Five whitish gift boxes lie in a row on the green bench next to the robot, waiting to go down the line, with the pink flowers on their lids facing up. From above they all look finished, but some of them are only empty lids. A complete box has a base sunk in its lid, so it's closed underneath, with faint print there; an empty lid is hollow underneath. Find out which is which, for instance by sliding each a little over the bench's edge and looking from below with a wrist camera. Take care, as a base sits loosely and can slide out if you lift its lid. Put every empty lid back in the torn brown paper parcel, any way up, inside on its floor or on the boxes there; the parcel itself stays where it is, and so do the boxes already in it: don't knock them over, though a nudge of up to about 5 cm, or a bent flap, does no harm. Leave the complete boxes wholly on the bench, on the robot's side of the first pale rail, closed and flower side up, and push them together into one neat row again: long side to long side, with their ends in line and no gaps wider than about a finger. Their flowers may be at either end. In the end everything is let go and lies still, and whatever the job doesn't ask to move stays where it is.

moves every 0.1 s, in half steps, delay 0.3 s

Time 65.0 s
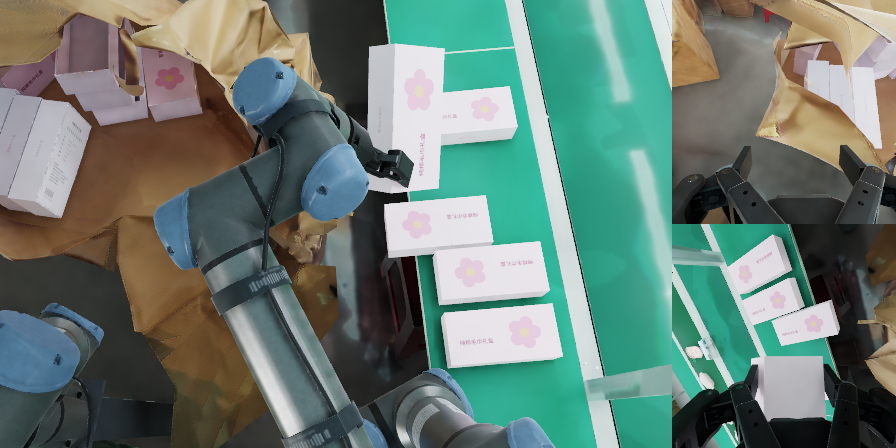C571 R508711339547588500416545530065 L290703354502587548600502492087

R486510499499492502490
R442534494496472505490
R383566486492442510490
R334596469488414515490
R310614447487394516490
R306626424487384516490
R322626406488384515490
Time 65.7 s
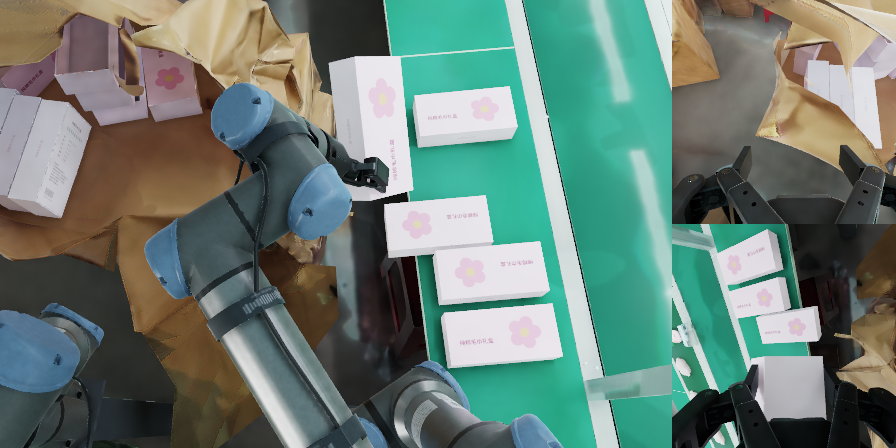C571 R495719337543590508410542508064 L290703354502587548600502492087

R351618403489396513490
R388594413492416510490
R431562441496446505490
R471526471499474502490
R494506493500494500490
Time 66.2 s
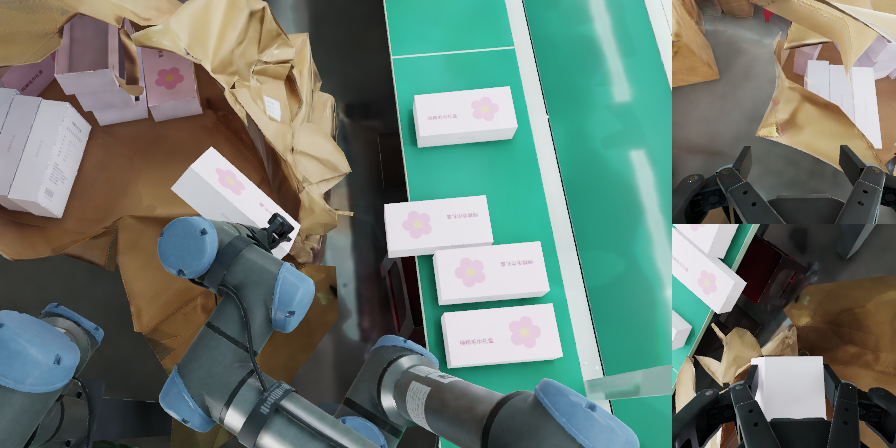C571 R456746319516596525433529432064 L290703354502587548600502492087

hold
hold
hold
R494500509502498501490
R479500532507494498490
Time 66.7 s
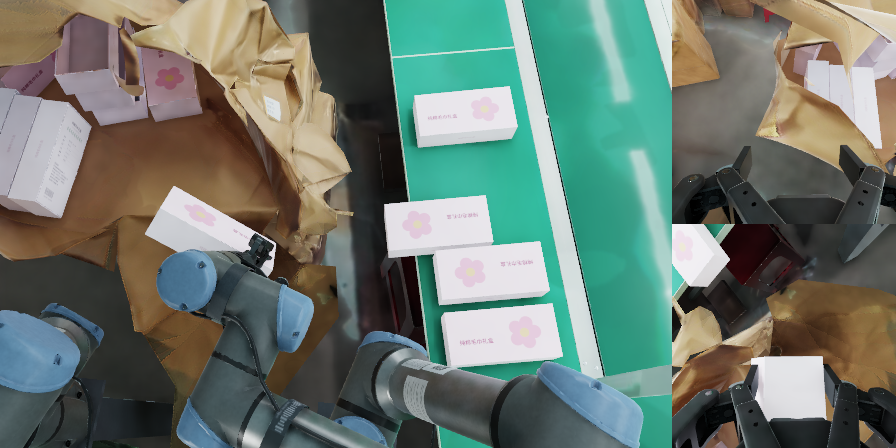C571 R450752314510596526445527421064 L290703354502587548600502492087

R457498567515486495490
R436498602523480492490
R422496628530474490490
R415500649534474485490
R415504660538472480490
R422512665537474476490
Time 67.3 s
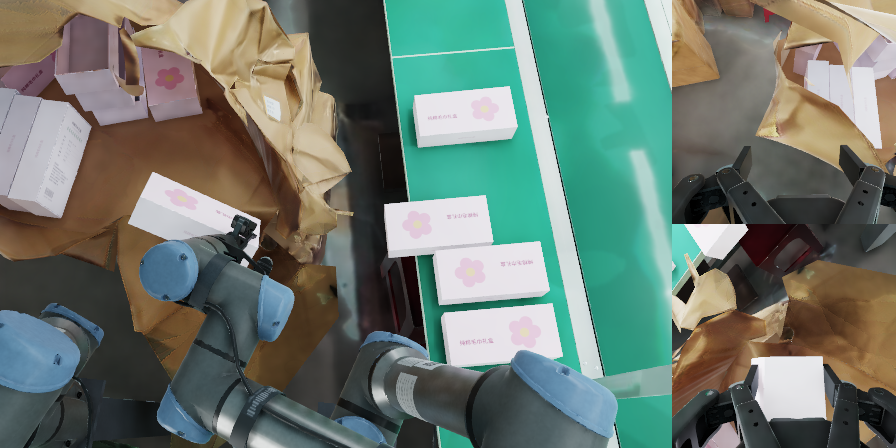C571 R441752327510592537454537420064 L290703354502587548600502492087

R432518662539476472490
R446522653536482469490
R462526635533486470490
R474528615528490472490
R486528591525492475490
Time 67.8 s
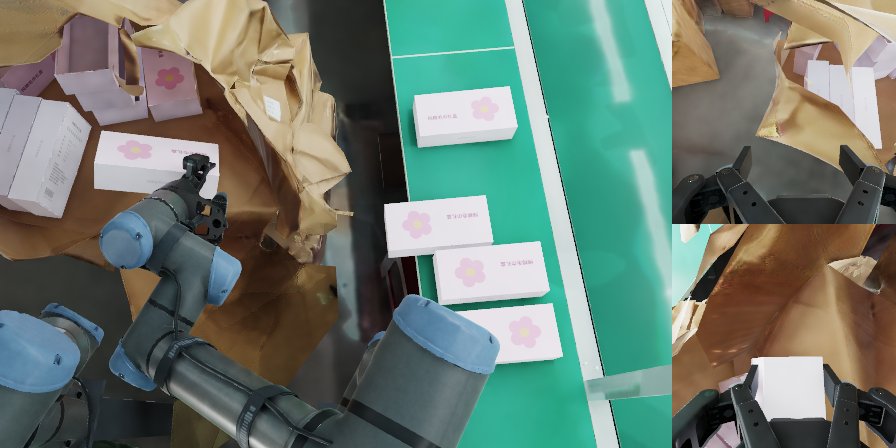C571 R424754363515575564479566428064 L290703354502587548600502492087

R493522566519496479490
R499514540511498487490
R499506519504500495490
R500502506
hold
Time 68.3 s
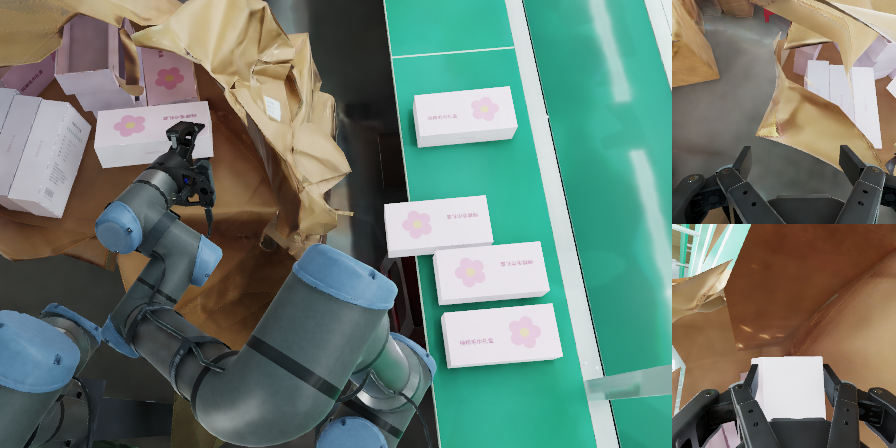C571 R419760385523557579498581441064 L290703354502587548600502492087

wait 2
R499518508
R498550523
R498566527
R499544519
R500514506
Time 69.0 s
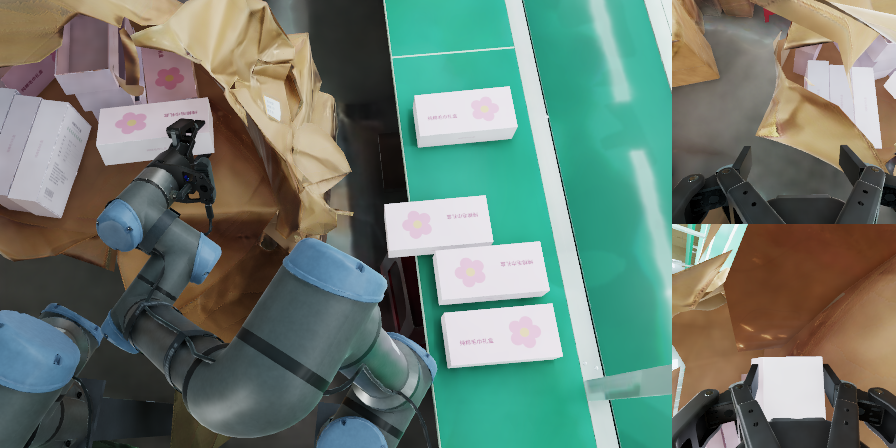C571 R419762387524556579499582442064 L290703354502587548600502492087

hold
hold
hold
R500500500500500500524
R500500500500500500524
R500500500500500500524
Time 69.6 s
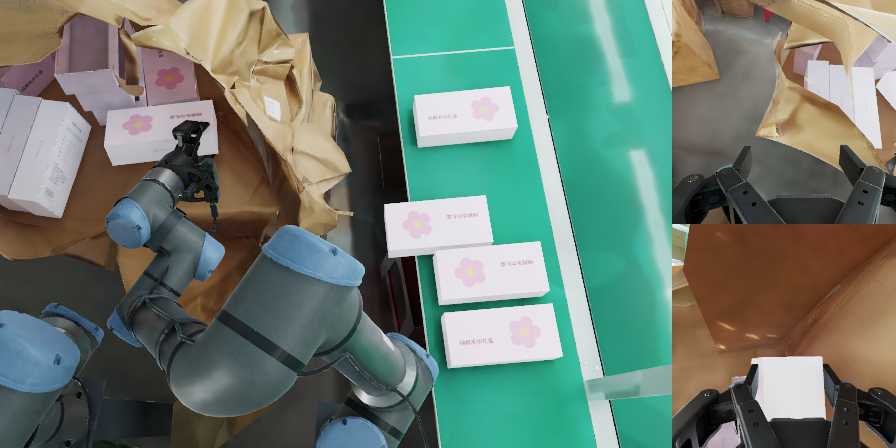C571 R419769390524556579499582442064 L290703354502587548600502492087

R500500500500500500517
R500500500500500500505
hold
hold
hold
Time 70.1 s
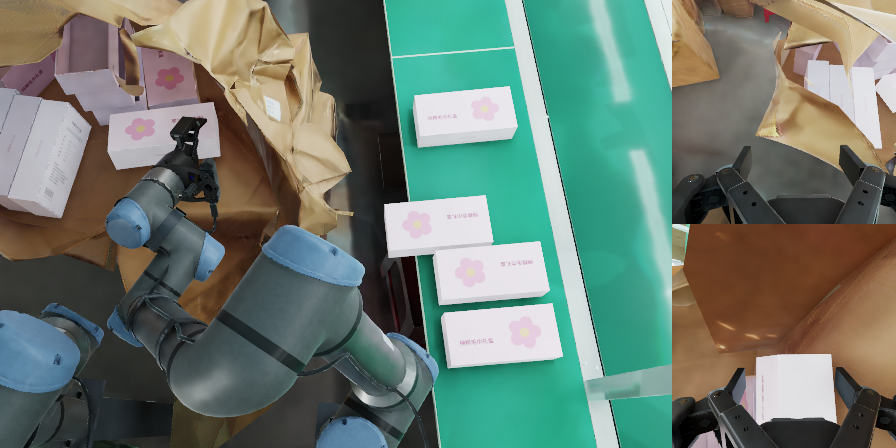C571 R419769390524556579499582442088 L290703354502587548600502492087

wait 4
R500492489
R502486479
R503480471
R503480471
R501484475
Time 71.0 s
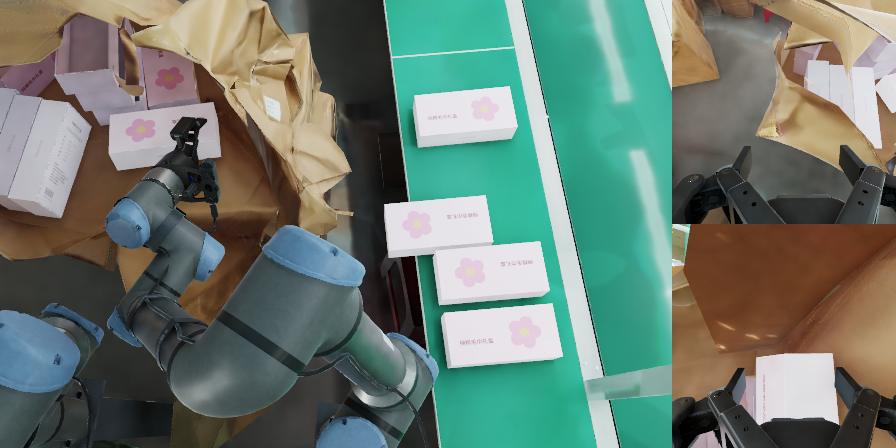C571 R419768389524556579499582442088 L290703354502587548600502492087

R501484475
R501484475
R501480470
R501480470
R501482475
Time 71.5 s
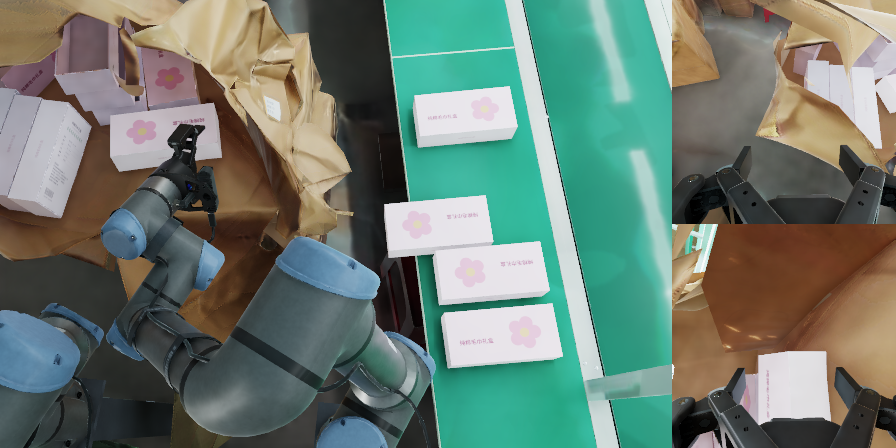C571 R419765384524556579499582442088 L290703354502587548600502492087

R501490486
R502496494
hold
hold
R503498497
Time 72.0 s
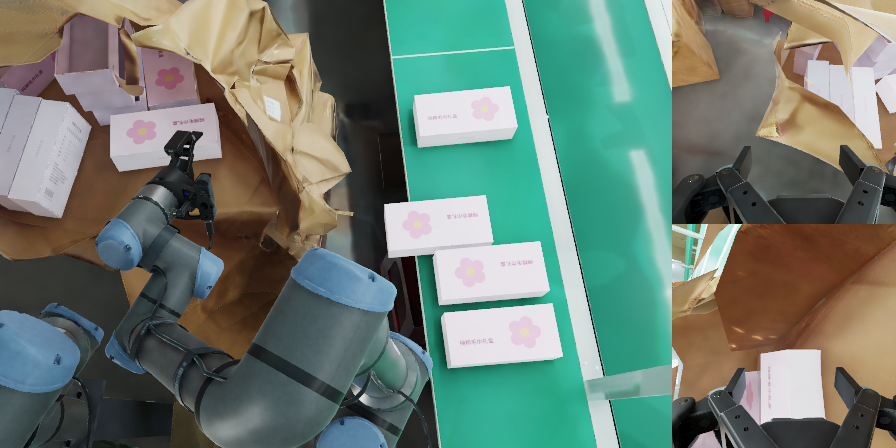C571 R420761379524556579499582442088 L290703354502587548600502492087

R511494489497502503500
R522490476492506510500
R534488462486512514500
R550486449482516519500
R564486435479520520500
R578484421476526523500
R588486408474530522500
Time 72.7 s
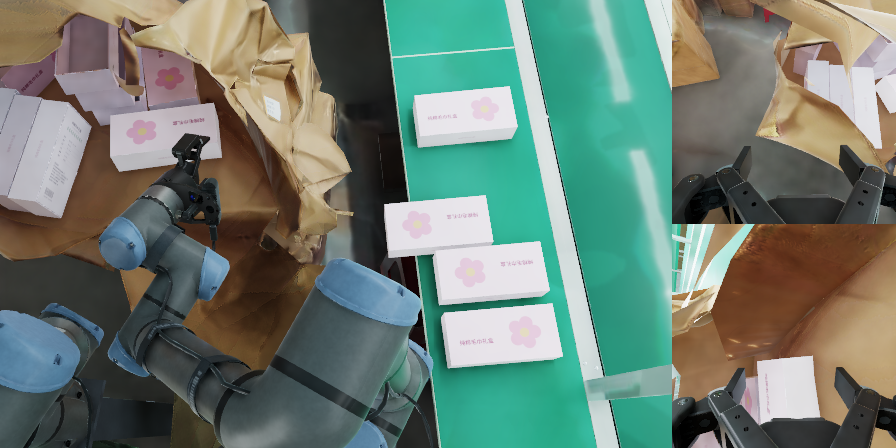C571 R424760374524562575492578438088 L290703354502587548600502492087

R597488394472534521500
R606492385472536521500
R610494378473540519500
R610496374474542518500
R606498374476542512500
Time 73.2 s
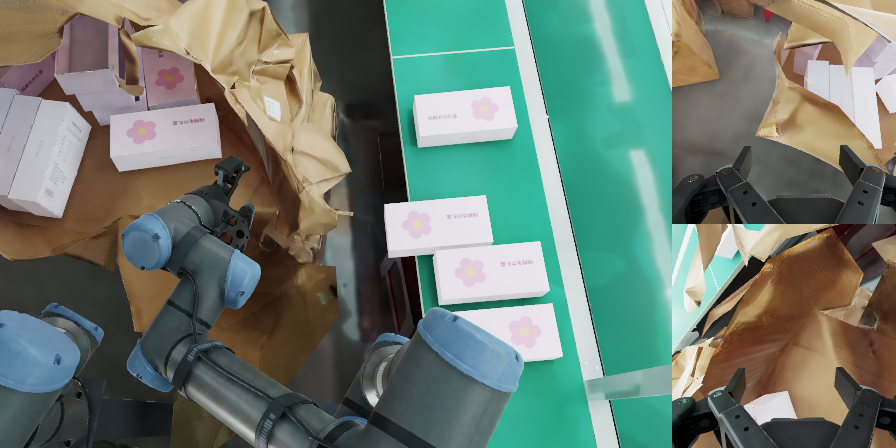C571 R443757354526579555465561429088 L290703354502587548600502492087

R598500382479538511500
R589502393482536508500
R575502409484530507500
R556502430488524504500
R534502457493514502500
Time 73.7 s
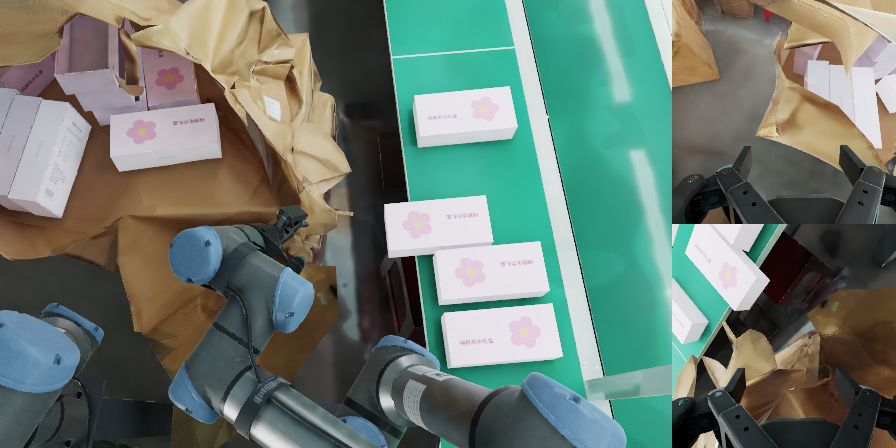C571 R467756326530591530437542435088 L290703354502587548600502492087

R514502482498506499500
R504500495
hold
hold
hold
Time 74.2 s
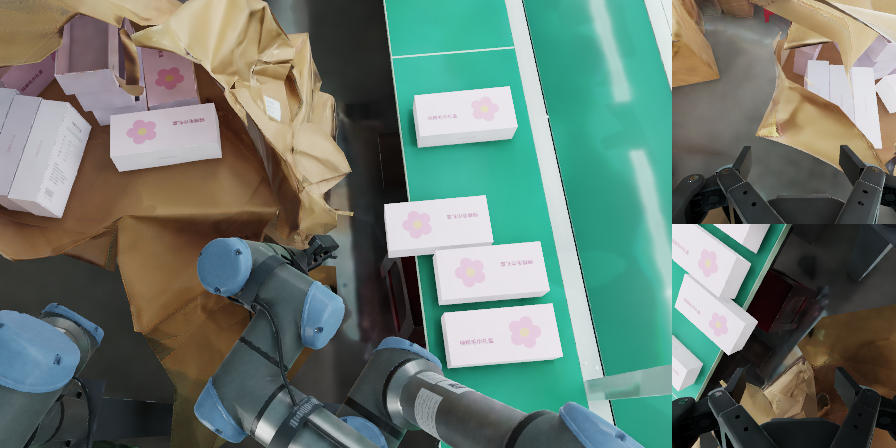C571 R476756315531593520427536442088 L290703354502587548600502492087

hold
R502498501498504499500
R508490501494518500500
R515478506490538498500
R523468511486558497500
R529460518483576493500
R535456525480590492500
R540456535478602489500
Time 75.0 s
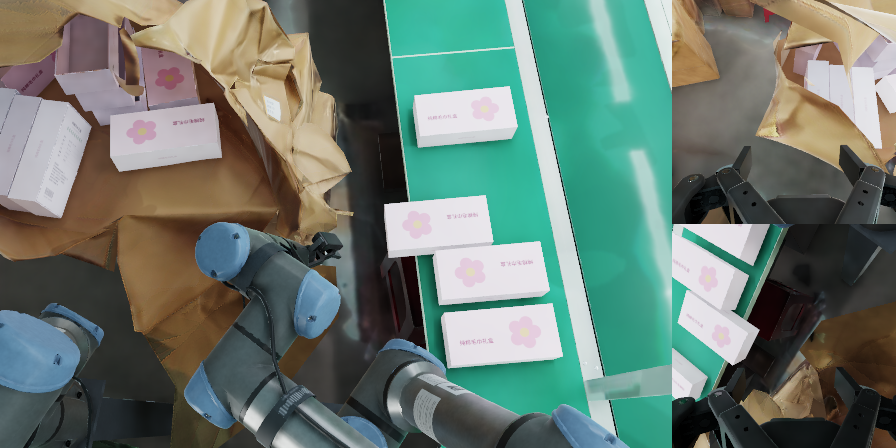C571 R478754315534593511420535452088 L290703354502587548600502492087

R544460545475612486500
R553466555472618483500
R561474563469620479500
R574484570468620479500
R582492571466616476500
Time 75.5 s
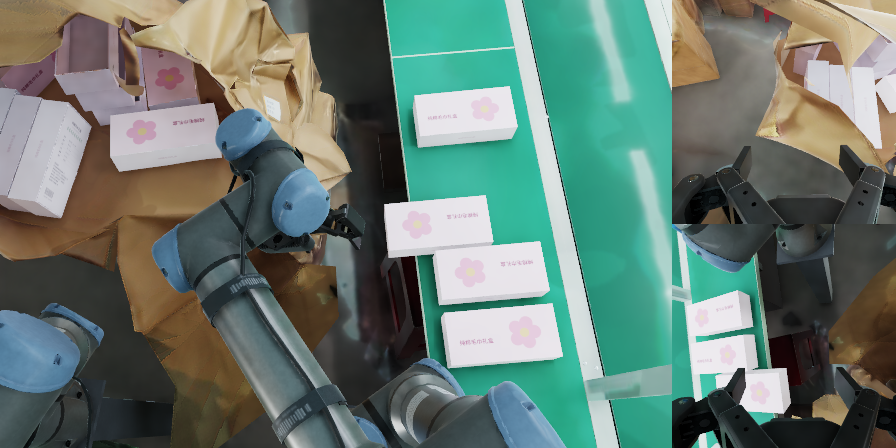C571 R487744322533589468409539514088 L290703354502587548600502492087

R591502570464610477500
R594508563464598477500
R591514553466586482500
R581516540470570484500
R566516530477554489500
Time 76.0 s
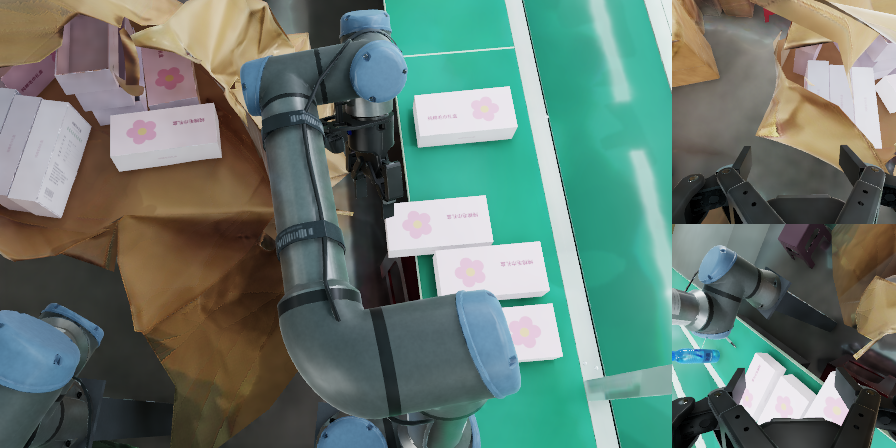C571 R505741337498571429459564565088 L290703354502587548600502492087

R542512519483532493500
R519506507494514498500
R503502503
hold
hold
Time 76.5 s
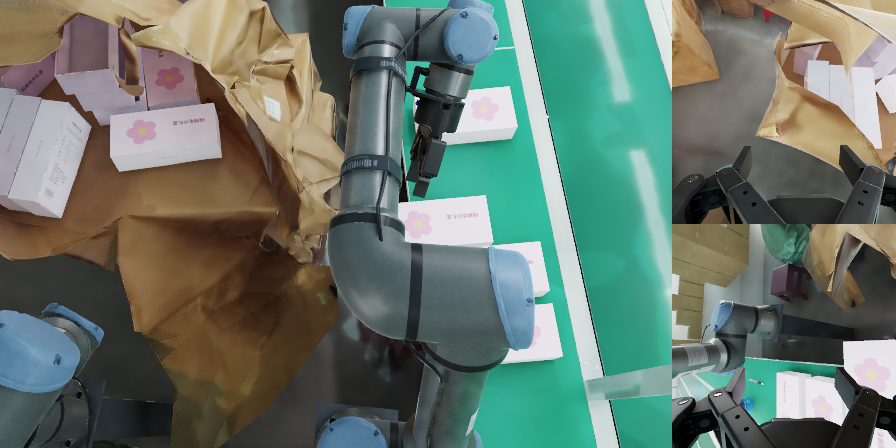C571 R520744345471558424496579561088 L290703354502587548600502492087

hold
R497524507
R486588525
R469666540
R459716540
R458708524
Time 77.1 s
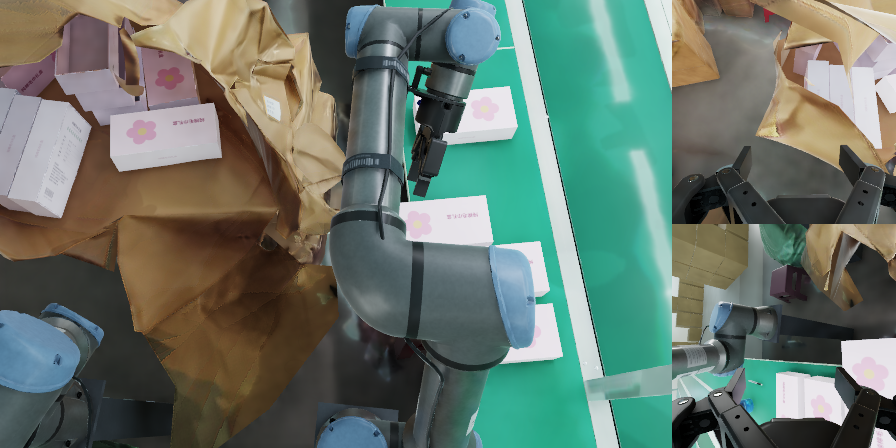C571 R519747346470558424497578562088 L290703354502587548600502492087

R470650510
R484572502
R496520500
hold
hold
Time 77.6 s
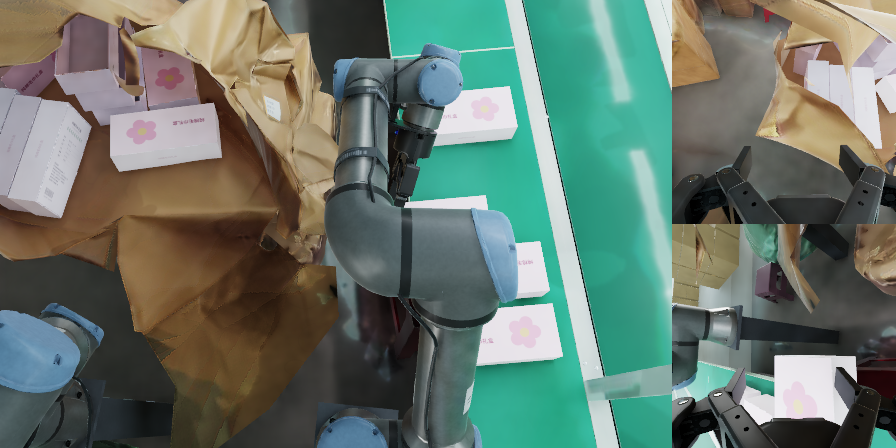C571 R512785352470558424496578562088 L290703354502587548600502492087

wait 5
R500512500
R500524500
R500532500
R500520500
R502520501
R501522503
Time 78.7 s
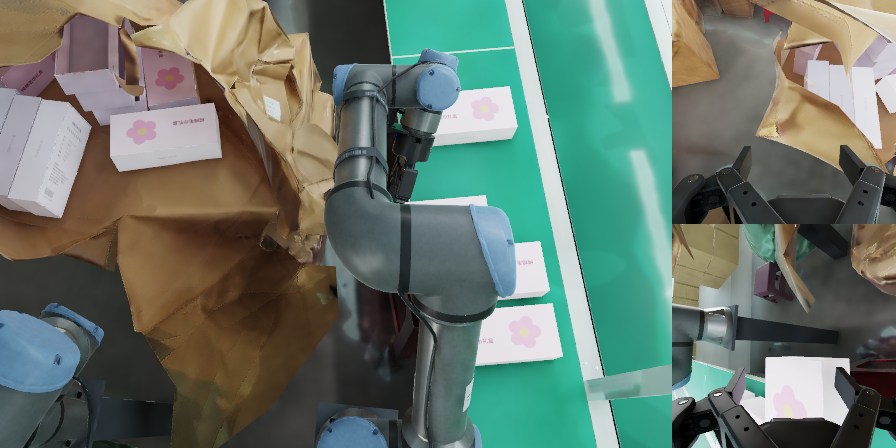C571 R512789352470558424496579562088 L290703354502587548600502492087

R501530503
R500524500500502500500
R501520498
R501518496
R503518497
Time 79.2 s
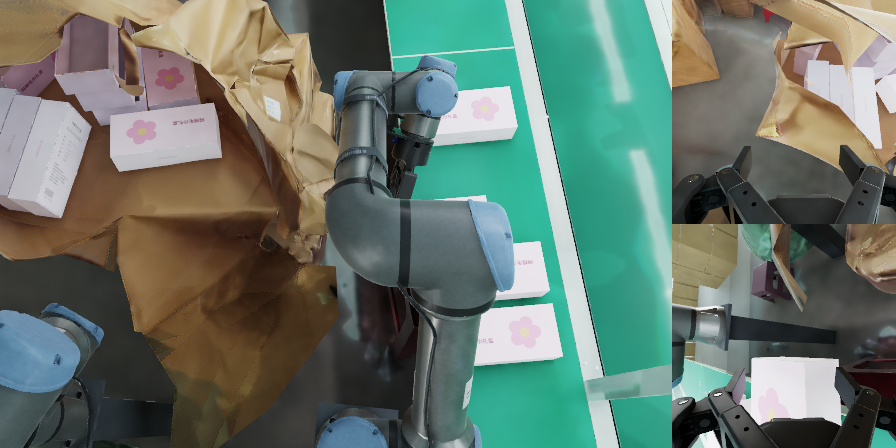C571 R512795353470558424496579562088 L290703354502587548600502492087

R501518496
R501516496
R501510496
R501506496
R502504494
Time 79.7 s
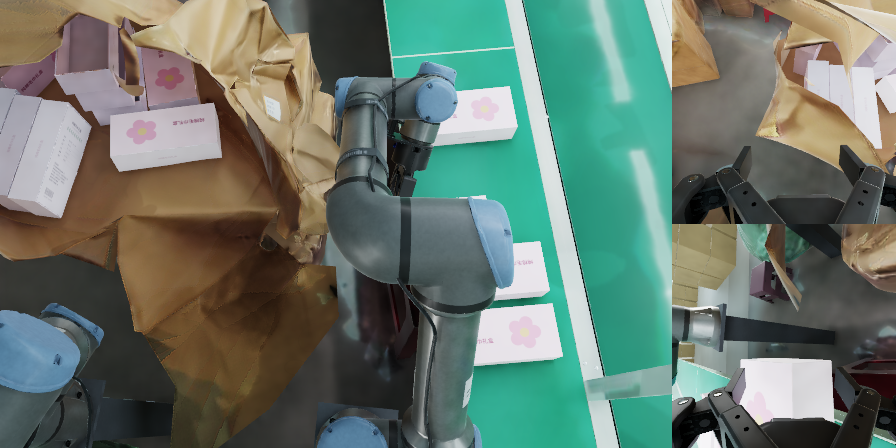C571 R512799352470558424497579562088 L290703354502587548600502492087

R503506493
R504506491
R503504493
R502502494
R501500496
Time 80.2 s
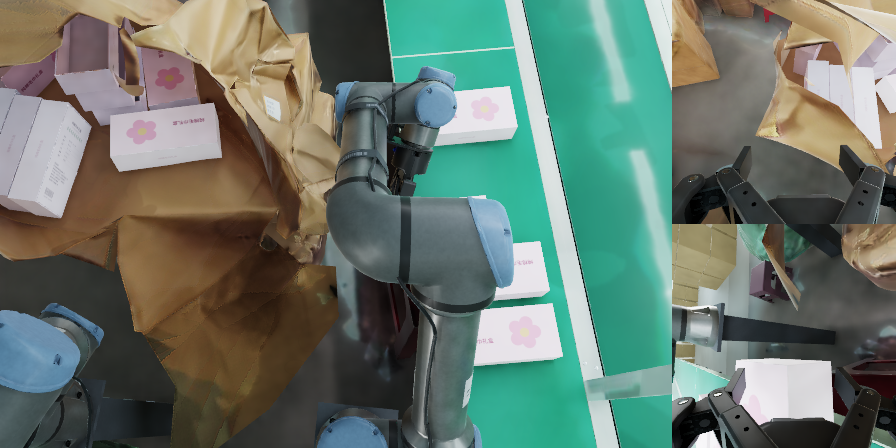C571 R512801351470558424497579561088 L290703354502587548600502492087

R502500494
R502498494
R501498496
R503498497
R501500496
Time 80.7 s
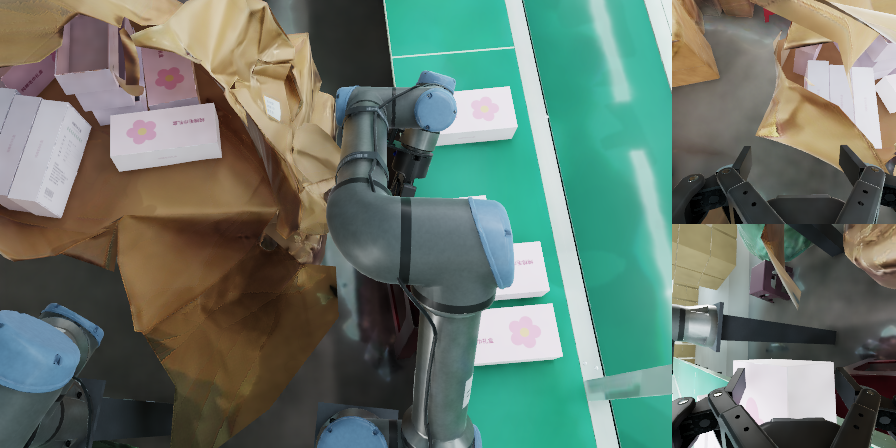C571 R512802349470558424497579561088 L290703354502587548600502492087

R501498496
R501498496
R501498496
R501500496
R501498496
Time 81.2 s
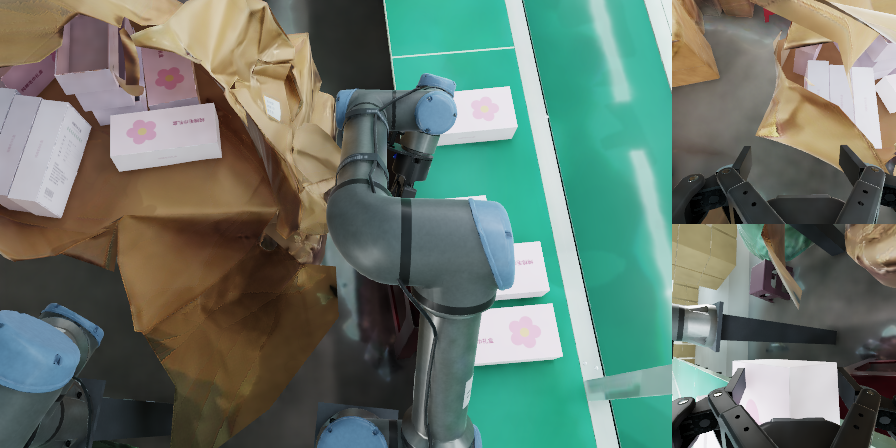C571 R512803348470558424497579561088 L290703354502587548600502492087

R503498497
R503498497
hold
hold
R502496501
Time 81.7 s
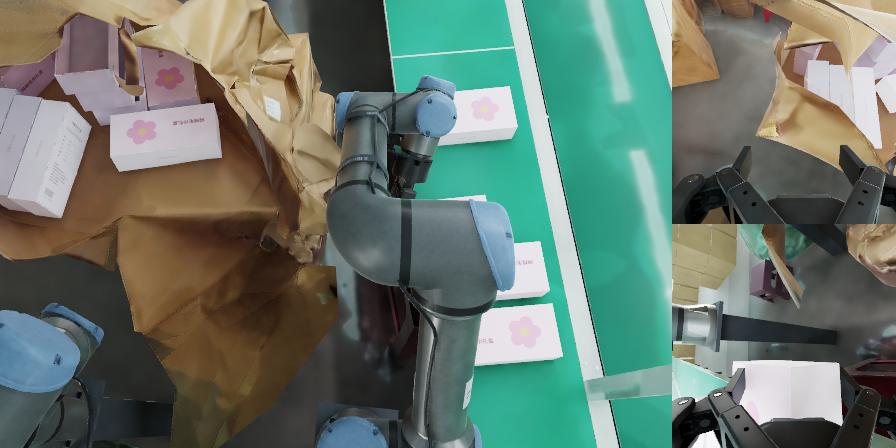C571 R512803347470558424497579561088 L290703354502587548600502492087

R502496501
hold
hold
R500500500500500500460
R500500500500500500460
R500500500500500500460
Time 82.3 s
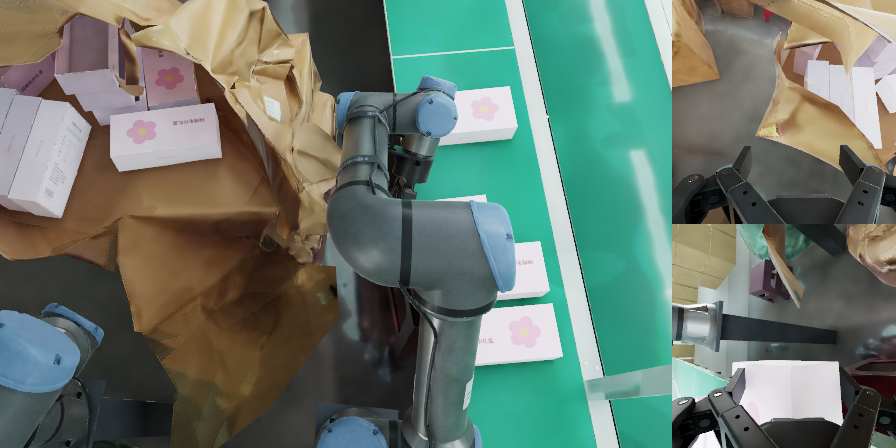C571 R512803347470558424497579562088 L290703354502587548600502492087

R502500501500500500460
R502500501500500500460
R500500500500500500460
hold
hold
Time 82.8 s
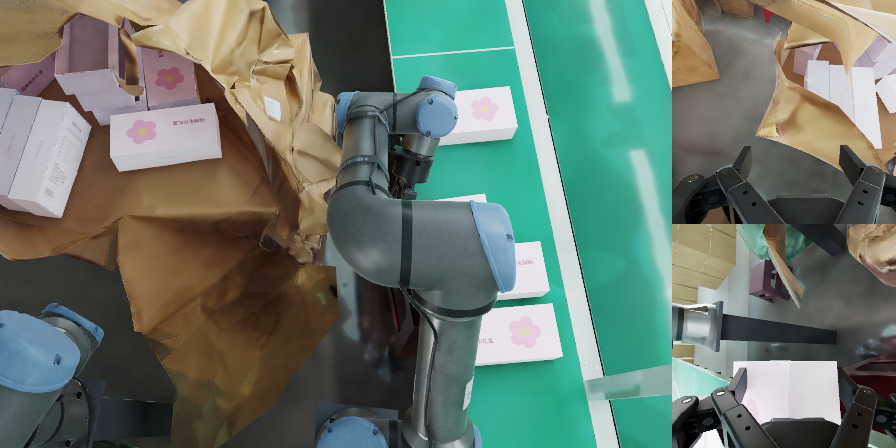C571 R512803347469558424497579562085 L290703354502587548600502492087

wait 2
R500494511
R499486519
R499476519
R498474510498500499460
R498470506498500499460
R499466508500500500460
R499466508502500501460
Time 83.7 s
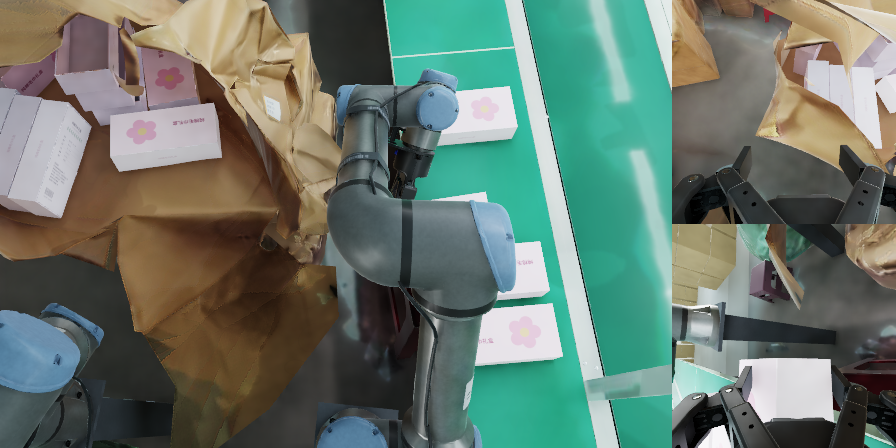C571 R512800349469558424497579562075 L290703354502587548600502492087

R499466508500500500460
R498478506500500500460
R499476504500500500460
R499474502500500500460
R499466502
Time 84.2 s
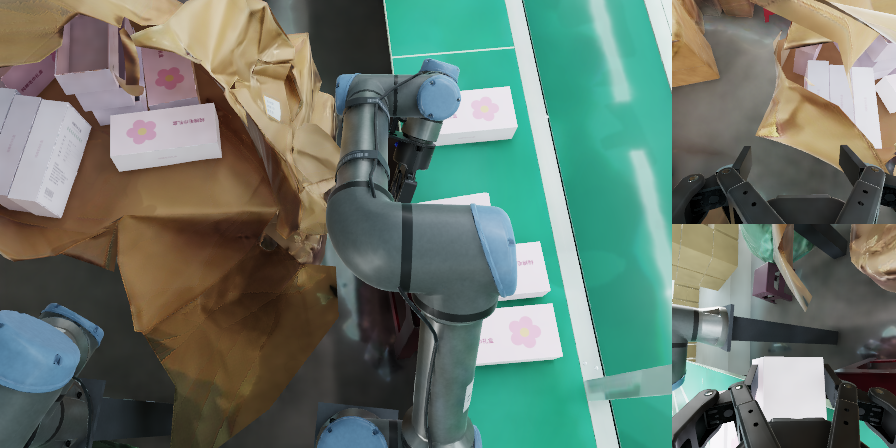C571 R512793350469558424497579561065 L290703354502587548600502492087

R499466504
R499466504
R499466502
R497466501
R499468502
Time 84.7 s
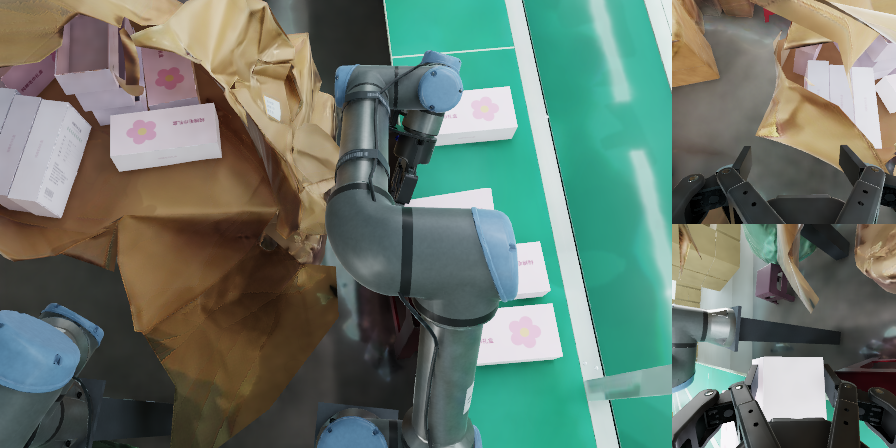C571 R512786351469557424497579561064 L290703354502587548600502492087

R499480504
R499492502
hold
hold
R496490499504494500490
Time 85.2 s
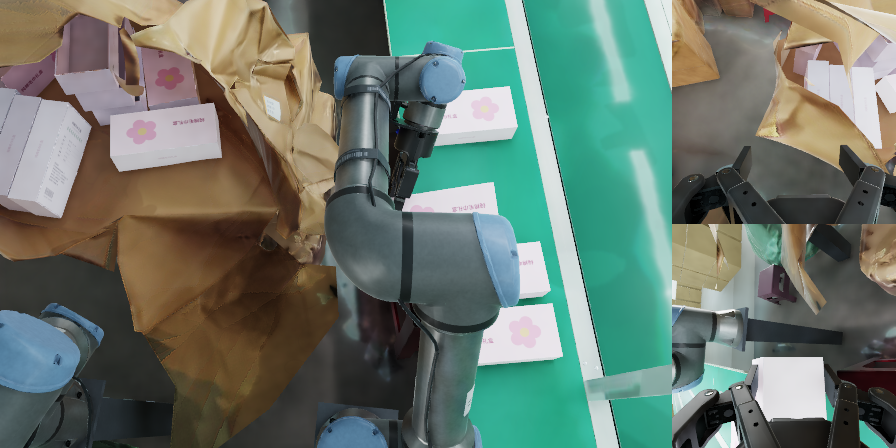C571 R512780351469557424497579561064 L290703354502587548600502492087

R491462496513478501490
R485424490525454501490
R481386484536432501490
R479358477544416502490
R480340475548404499490
R485332473548396498490
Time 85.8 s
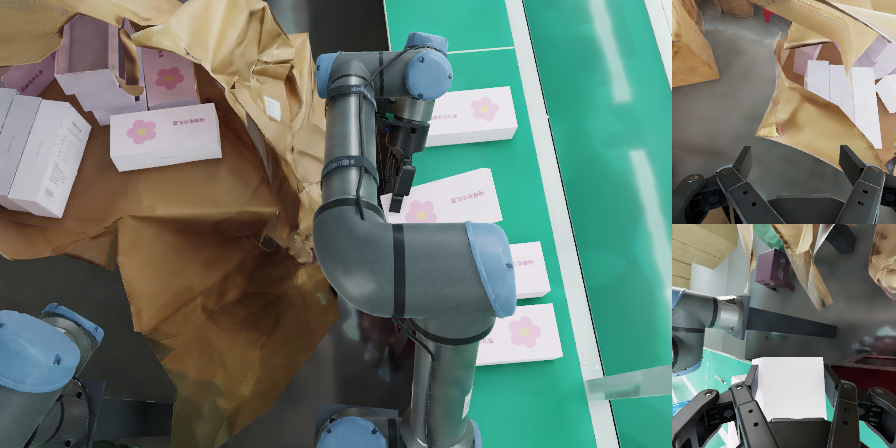C571 R511772350483565426485573567064 L290703354502587548600502492087

R490330470548394493490
R497338471544400492490
R500352472539410489490
R503376475533424487490
R505404481526442489490
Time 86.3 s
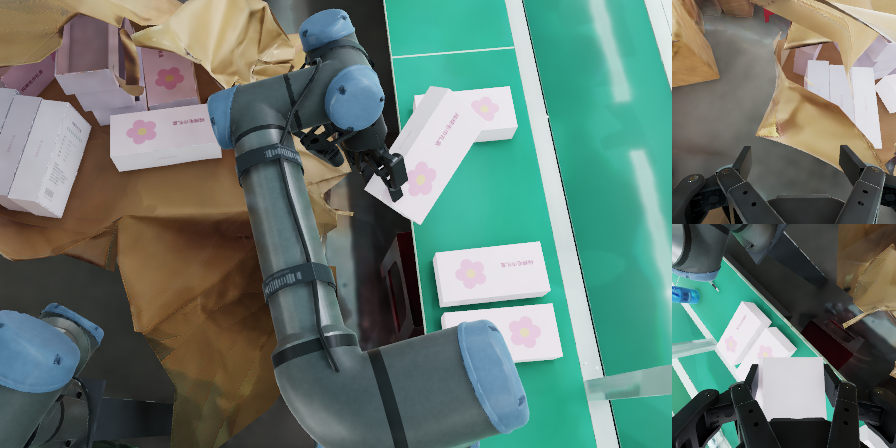C571 R507735344530587461434549558064 L290703354502587548600502492087

R504442489516466493490
R501476496505486498490
R498496499
hold
hold
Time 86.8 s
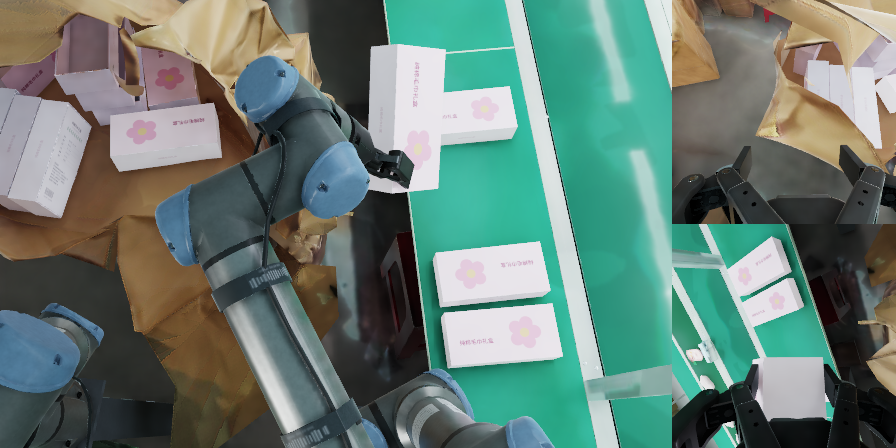C571 R508712339547588499416545531064 L290703354502587548600502492087

hold
R483510500499492502490
R441532496496470505490
R383564486494440510490
R336594468490412515490
R311616445487394516490
R307628422485384516490
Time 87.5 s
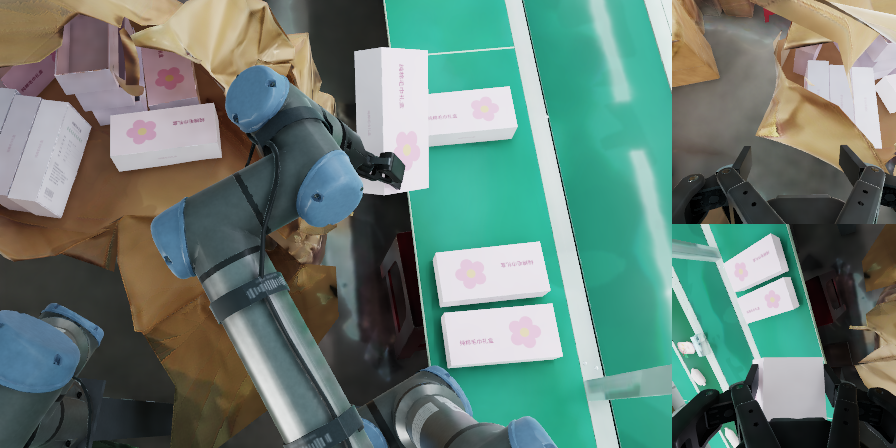C571 R502715339545589504412544520064 L290703354502587548600502492087

R320628405486386514490
R351616403489396511490
R390594414493416508490
R433562441496444505490
R471528471499474504490
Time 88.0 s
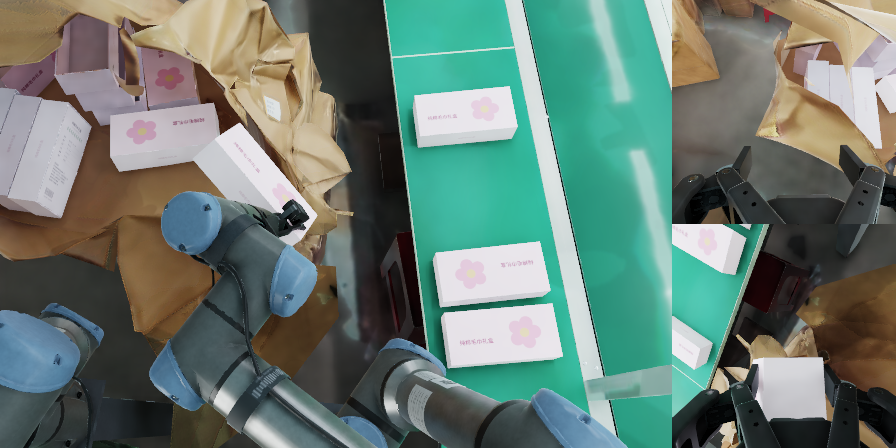C571 R461742323521595523424531443064 L290703354502587548600502492087

R494508493499494502490
hold
hold
hold
hold
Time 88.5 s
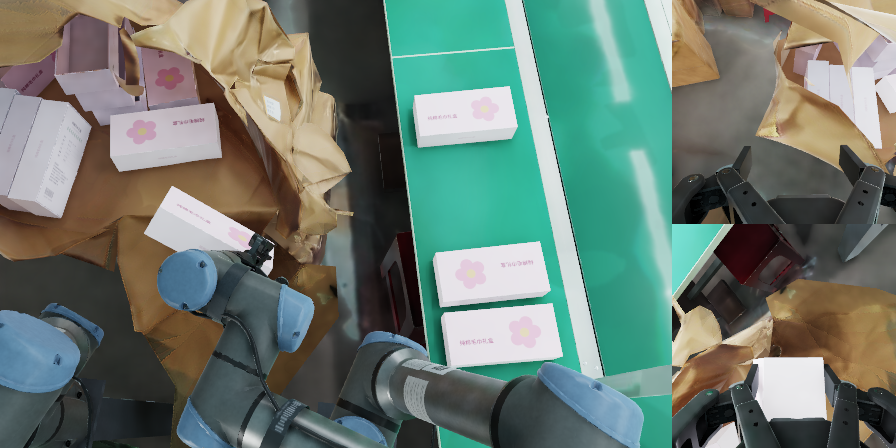C571 R450752314510596526445527421064 L290703354502587548600502492087

R497500507503498497490
R490498531510492491490
R478496562520484482490
R462492590529478475490
R451486608538474470490
R442480615542470465490
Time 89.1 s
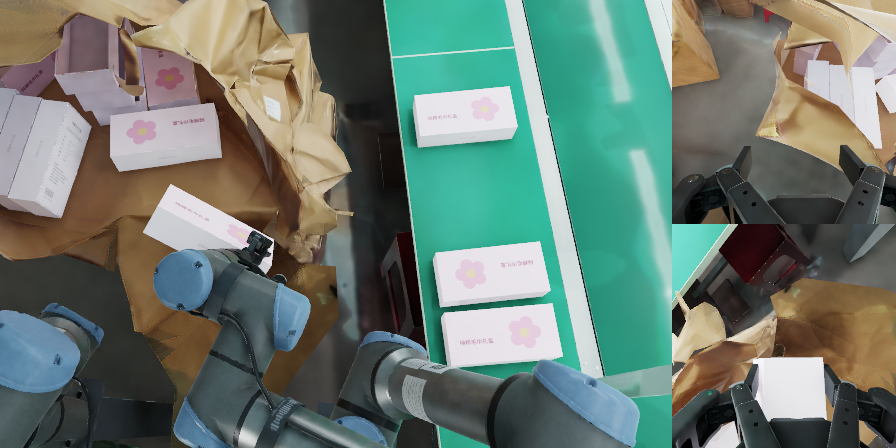C571 R449752317513595530448532421064 L290703354502587548600502492087

R433474615543468461490
R426470606541470460490
R427468594541472462490
R432470574535476466490
R445476553527482474490
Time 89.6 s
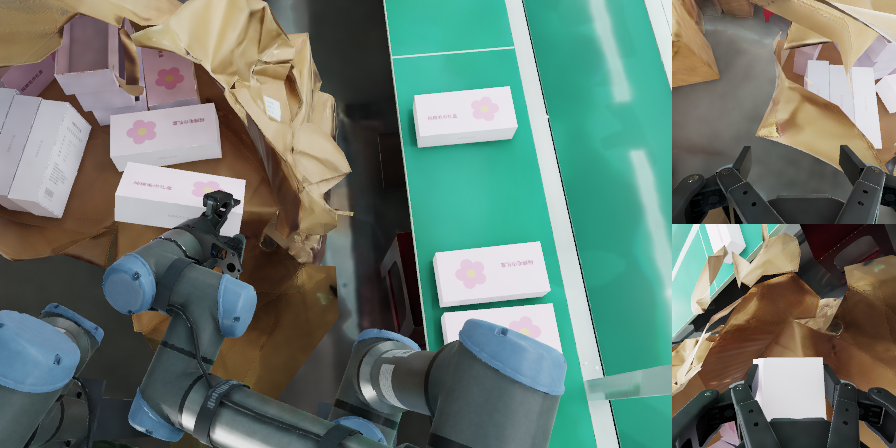C571 R437748341525576560478565427064 L290703354502587548600502492087

R462484530517490485490
R482492512509496493490
R495498502
hold
hold
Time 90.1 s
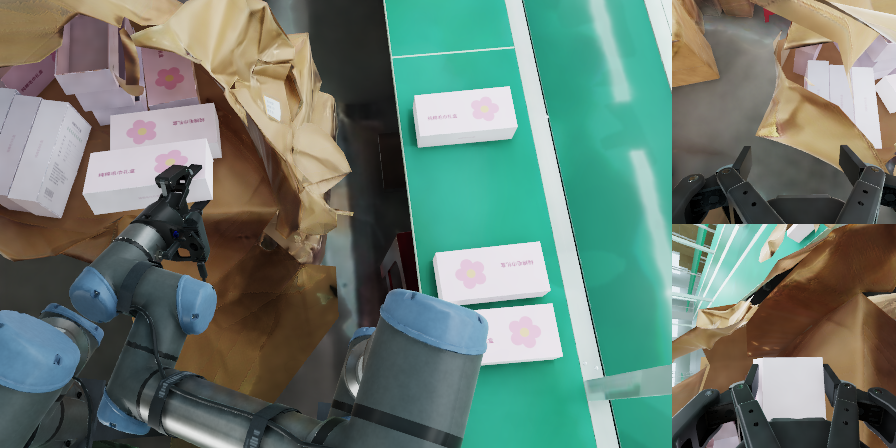C571 R425743355529554579503582442064 L290703354502587548600502492087

hold
R497518507
R494560521
R498598533
R503592529
R505550515
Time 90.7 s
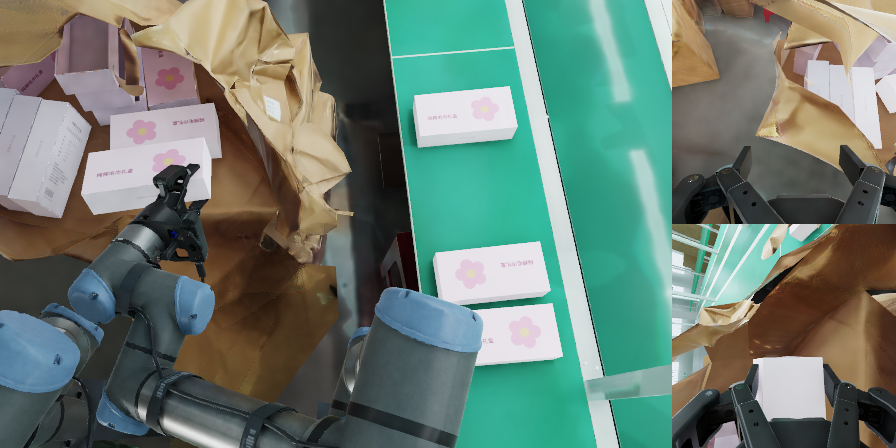C571 R424745356529554579504582443064 L290703354502587548600502492087

R502512505
hold
hold
hold
R499518508
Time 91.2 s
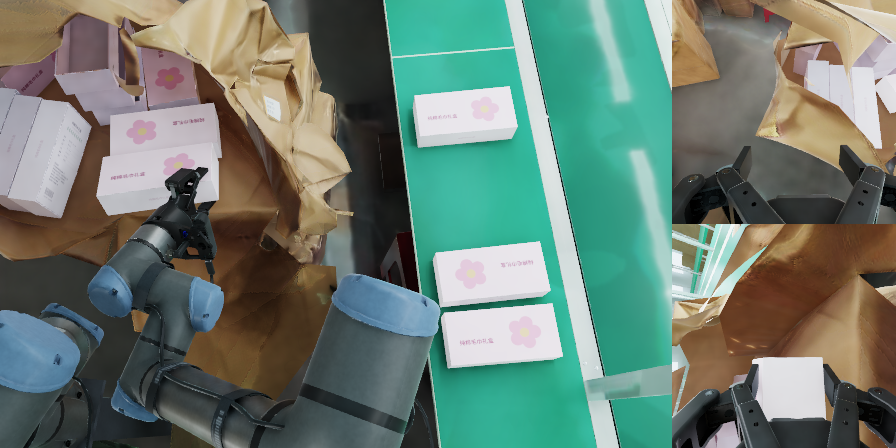C571 R424758360529554579504582443064 L290703354502587548600502492087

R498552523
R500566528
R503546519
R502514505
hold
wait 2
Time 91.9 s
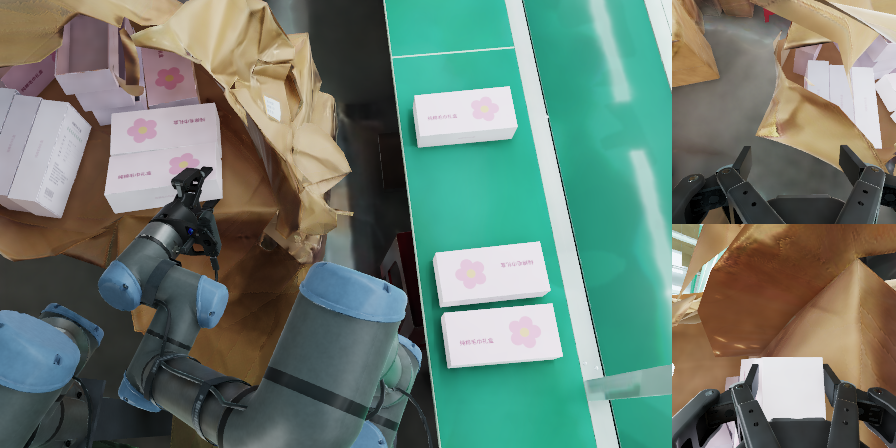C571 R423766364529553579504582443064 L290703354502587548600502492087

R501502498498500499524
R501502498498500499524
R501502498498500499524
R499498502502500501518
R499498502502500501506
hold
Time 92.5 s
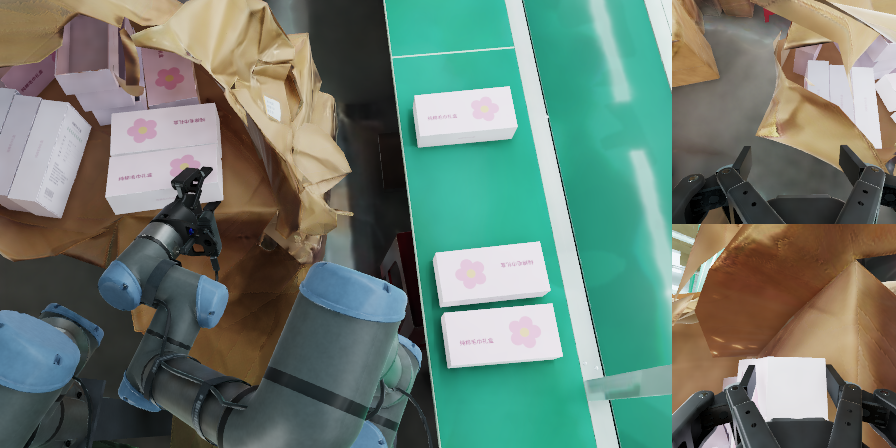C571 R424767364529554579504582442076 L290703354502587548600502492087

hold
hold
hold
hold
hold
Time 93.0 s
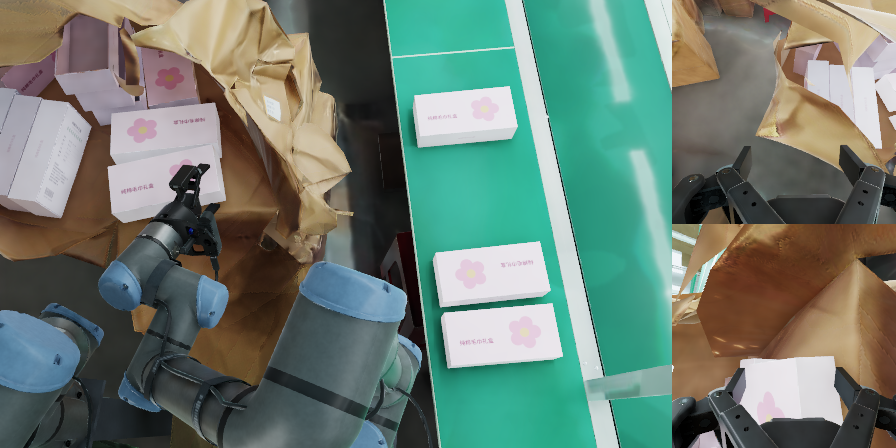C571 R424766364529553579504582443087 L290703354502587548600502492087

hold
R500492489
R502486479
R503480471
R502480473
R501482477
R502482477
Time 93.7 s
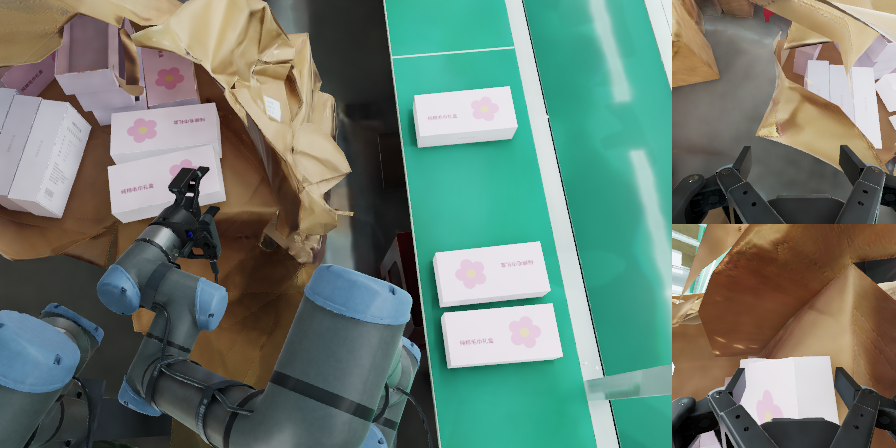C571 R424765362529554579504582443087 L290703354502587548600502492087

R503482475
R502480473
R502480473
R501482477
R501488487
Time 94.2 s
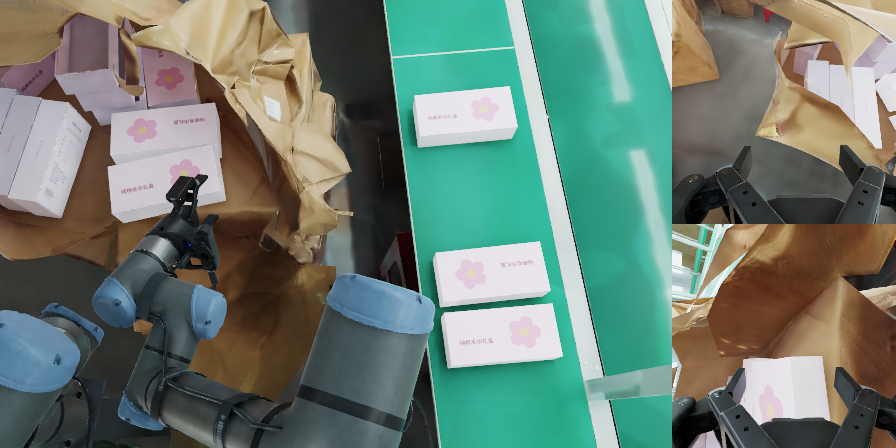C571 R424761356529553579504582443087 L290703354502587548600502492087

R500496496
hold
hold
R504494500496500500500
R512482498487498501500
